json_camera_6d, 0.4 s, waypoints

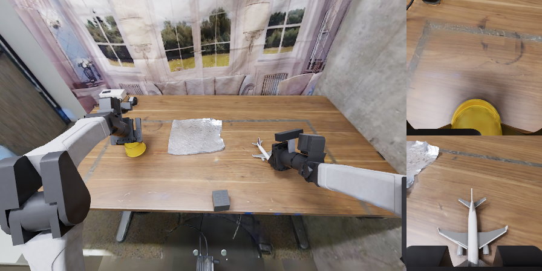R 285 109 652, -23 -14 96, 96 -20 20, 13. L -314 33 691, -9 11 99, 99 -12 10, 68. Camera 572, -1 -69 -72
{"right": {"position": [0.285, 0.109, 0.652], "rotation": [-0.164, -0.971, -0.176, 0.960, -0.198, 0.196], "gripper": 0.013}, "left": {"position": [-0.314, 0.033, 0.691], "rotation": [-0.129, -0.987, 0.098, 0.988, -0.119, 0.101], "gripper": 0.068}}

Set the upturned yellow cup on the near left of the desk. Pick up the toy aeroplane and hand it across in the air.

{"right": {"position": [0.254, 0.078, 0.598], "rotation": [-0.265, -0.941, -0.211, 0.896, -0.321, 0.308], "gripper": 0.000}, "left": {"position": [-0.296, 0.027, 0.652], "rotation": [0.005, -0.996, 0.094, 1.000, 0.003, -0.016], "gripper": 0.054}}
